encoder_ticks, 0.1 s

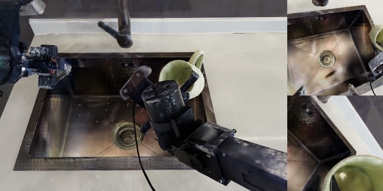R joints 40 93 59 4 36 -33, 412 -94 325, 90 1 -44, 34 -63 70, 12. L joints -28 87 99 -57 4 -13, 360 112 459, 58 -38 -72, -32 -92 22, 47. Camera 74 -37 756, 60 -2 -80, -3 -100 0
2500,3110,2716,2096,2461,1670,12,1729,3038,3176,1402,2091,1896,47

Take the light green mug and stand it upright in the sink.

2558,3145,2703,2217,2525,1533,0,1729,3038,3176,1402,2091,1896,46
